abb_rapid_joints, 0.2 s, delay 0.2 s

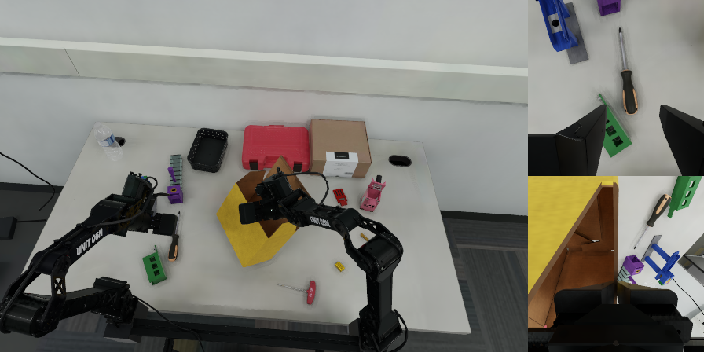R joints 41 114 63 1 -20 24, 322 24 222, 24 66 -71, -48 72 50, 2. L joints -7 70 35 -36 -3 -4, 239 315 239, 33 0 -94, -3 -100 -1, 40. Camera -138 -41 1136, 55 3 -84, 9 -100 2
T_ROB_R: MoveAbsJ [41.2,114.0,63.2,1.5,-19.8,24.1], vmax, fine, tool0;
T_ROB_R: g_MoveTo 2.5;
T_ROB_L: MoveAbsJ [-6.6,70.0,34.6,-36.2,-2.7,-4.4], vmax, fine, tool0;
T_ROB_L: g_MoveTo 39.9;

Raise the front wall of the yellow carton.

T_ROB_R: MoveAbsJ [45.9,121.0,76.3,-9.2,-14.3,10.1], vmax, fine, tool0;
T_ROB_R: g_MoveTo 0.0;
T_ROB_L: g_MoveTo 40.4;
